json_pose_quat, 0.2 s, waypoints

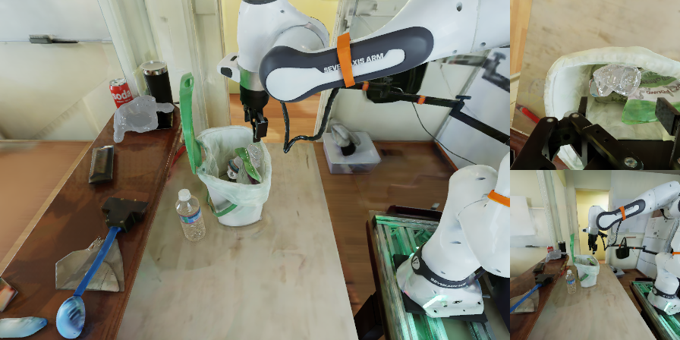R 534 -209 280, 8 -19 -98, -43 88 -21, 76. Camera 439 406 726, 10 -71 -69, -99 -14 0
{"arm": {"position": [0.534, -0.209, 0.280], "rotation": [0.020, -0.224, 0.969, -0.103], "gripper": 0.076}}

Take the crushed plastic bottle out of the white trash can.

{"arm": {"position": [0.535, -0.209, 0.271], "rotation": [0.014, -0.213, 0.971, -0.106]}}
